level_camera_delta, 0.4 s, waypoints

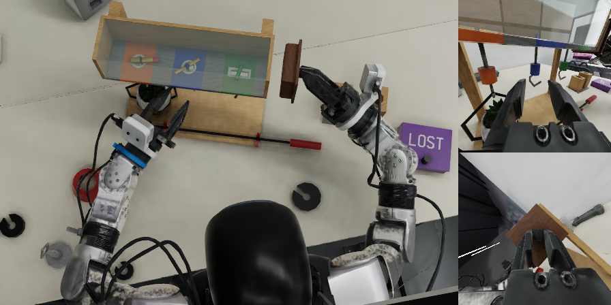R 123 861 371, -77 -38 51, 10 73 68, 16. L -92 940 358, 57 -10 81, 82 -1 -58, 33. Camera 1085, 0 96 27, 100 0 0

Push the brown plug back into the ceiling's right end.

R496489499504498502484 L500500500500500500501
